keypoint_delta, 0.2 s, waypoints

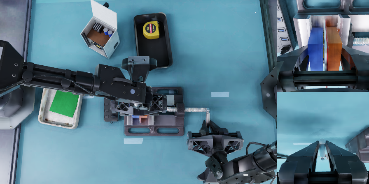R 196 776 64, 0 73 68, -100 0 0, 10. L -18 737 110, 0 100 0, 100 0 -1, 46. Camera 806, -3 98 22, 100 3 0

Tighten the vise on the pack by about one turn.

R501501502492501500511501500 L500500500455500501545500499
